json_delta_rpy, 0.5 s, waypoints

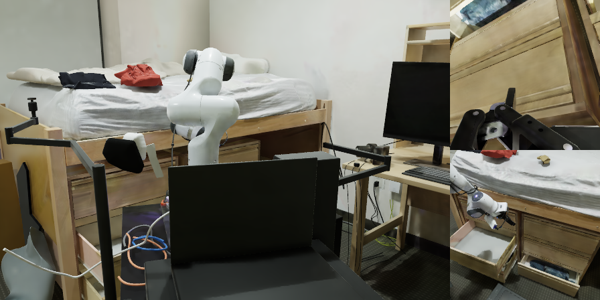R 716 -134 -378, 59 -7 -80, 12 99 0, 88. Camera -1263 260 133, 94 -25 -24, -26 -97 0

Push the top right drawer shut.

{"done": true}
